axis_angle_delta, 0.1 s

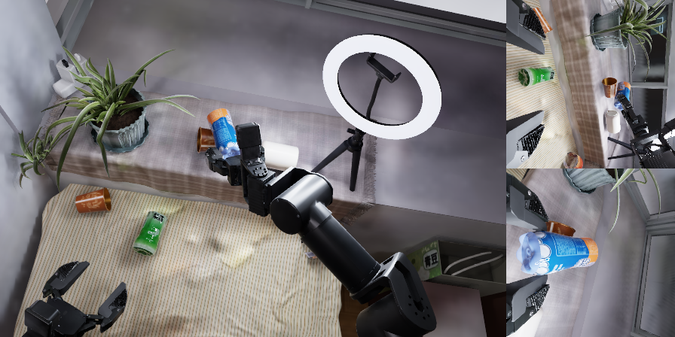R 677 17 287, 74 33 -58, 41 -91 0, 66. L 330 228 267, 87 -32 -38, -35 -94 0, 82. Camera 167 24 1144, 47 -8 -88, 11 -98 15

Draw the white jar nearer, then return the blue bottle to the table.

right position: -1.9 -0.5 -0.2; rotation: -0.34 0.43 0.84 0.3; gripper: 6.0
left position: 0.0 0.0 0.0; rotation: 0.58 -0.45 -0.68 0.1
